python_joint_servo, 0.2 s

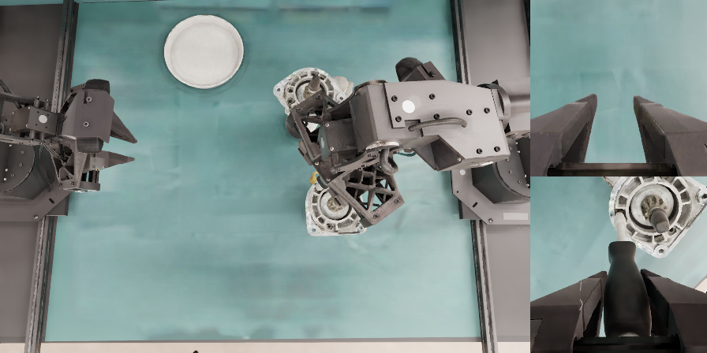R joints 8 7 -17 1 99 154, -61 -79 289, 0 0 -100, -82 -57 0, 22. L joints -1 -44 56 2 43 -1, 2 220 172, 1 -57 -82, -100 1 -1, 25. Camera -164 13 799, 19 -2 -98, 1 -100 2
right.servo_j([0.141, 0.121, -0.293, 0.018, 1.732, 2.680])
right.gripper.move(0.022)
left.servo_j([-0.021, -0.760, 0.973, 0.031, 0.753, -0.024])
left.gripper.move(0.025)

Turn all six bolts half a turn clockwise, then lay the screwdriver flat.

right.servo_j([0.136, 0.051, -0.284, 0.012, 1.735, 2.659])
right.gripper.move(0.000)
